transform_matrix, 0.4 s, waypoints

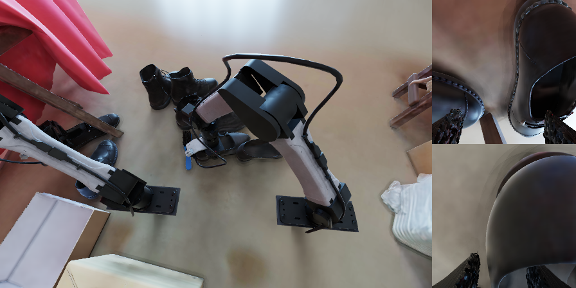R 212 62 48, -10 -6 -99, 89 43 -12, 38. L 203 637 108, 29 -2 -96, 73 66 21, 63. Camera -78 -1 719, 44 8 -89, 9 -100 -4
right matrix: -0.437 0.894 -0.099 0.212 0.899 0.433 -0.064 0.062 -0.014 -0.117 -0.993 0.048; gripper: 0.038
left matrix: -0.623 0.726 0.293 0.203 0.754 0.657 -0.024 0.637 -0.210 0.206 -0.956 0.108; gripper: 0.063

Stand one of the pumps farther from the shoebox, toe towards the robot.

right matrix: -0.426 0.900 -0.090 0.210 0.905 0.423 -0.051 0.059 -0.008 -0.103 -0.995 0.038; gripper: 0.034
left matrix: -0.622 0.725 0.296 0.205 0.754 0.657 -0.023 0.640 -0.211 0.209 -0.955 0.110; gripper: 0.062
